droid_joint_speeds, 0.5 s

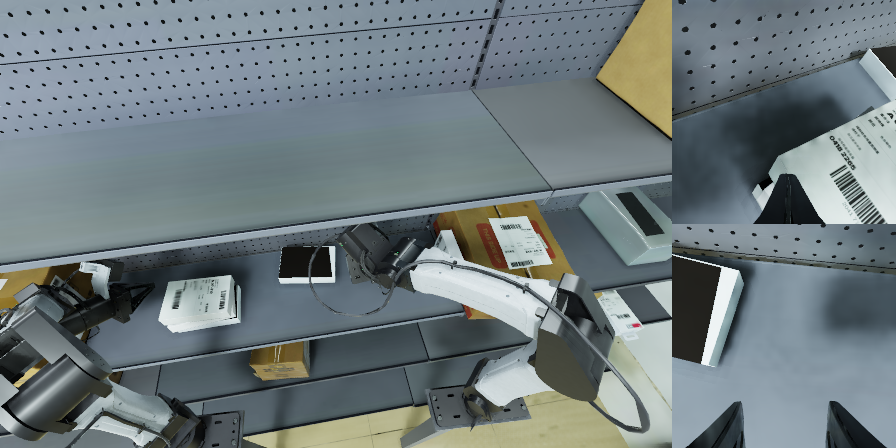R joints 44 85 63 -37 22 29, 305 -100 149, 61 6 -79, 15 -99 4, 39. L joints 48 93 57 -48 62 65, 301 420 133, 68 -56 -47, -48 -83 28, 0. Camera -96 -7 807, 62 -4 -78, -10 -99 -2

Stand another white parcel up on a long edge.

[0.16, 0.21, 0.13, 0.18, -0.08, 0.12, 0.59, 0.00, 0.00, 0.00, 0.00, 0.00, 0.00, 1.00]
